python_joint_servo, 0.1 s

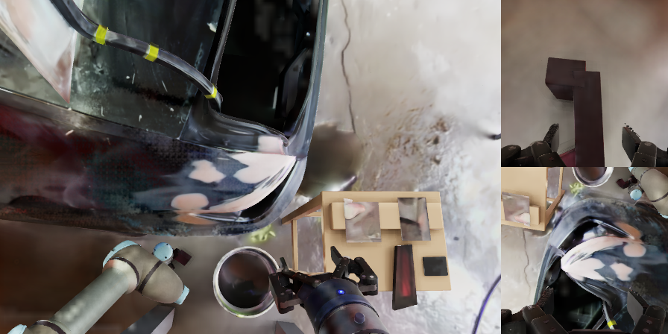R joints 99 -121 106 -104 -86 -7, 349 -92 1398, 46 15 -88, -30 95 0, 80. L joints 65 57 41 -180 -89 26, 280 329 99, -11 9 -99, 77 64 -3, 71. Camera 339 38 2003, 23 -3 -97, 12 -99 6
right.servo_j([1.730, -2.112, 1.853, -1.822, -1.508, -0.114])
right.gripper.move(0.080)
left.servo_j([1.132, 0.989, 0.709, -3.134, -1.553, 0.450])
left.gripper.move(0.071)

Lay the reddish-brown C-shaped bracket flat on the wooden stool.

right.gripper.move(0.079)
left.servo_j([1.133, 1.050, 0.597, -3.083, -1.557, 0.419])
